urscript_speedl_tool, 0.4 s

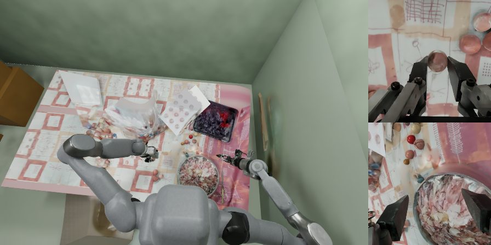R 270 1209 280, -51 77 38, 75 61 -25, 68. L -198 1308 291, 20 98 -1, -9 1 -100, 23. Camera 1435, 2 91 41, 100 -2 0

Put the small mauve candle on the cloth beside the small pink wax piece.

speedl(in_tool([0.000, 0.000, 0.000, 0.00, 0.00, 0.00]), a=5) # right
rq_move(59) # right
speedl(in_tool([-0.110, 0.046, 0.013, 0.00, 0.00, 0.00]), a=5) # left
rq_move(255) # left
